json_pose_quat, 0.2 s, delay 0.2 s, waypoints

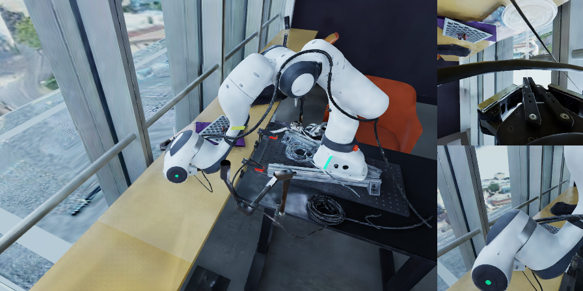R 646 244 244, 55 -78 -29, 81 58 -1, 5. Camera 87 993 935, 33 -71 -62, -91 -42 0
{"arm": {"position": [0.646, 0.244, 0.244], "rotation": [0.527, 0.366, 0.716, -0.275], "gripper": 0.005}}

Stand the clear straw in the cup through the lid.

{"arm": {"position": [0.646, 0.243, 0.174], "rotation": [0.524, 0.368, 0.720, -0.268], "gripper": 0.000}}
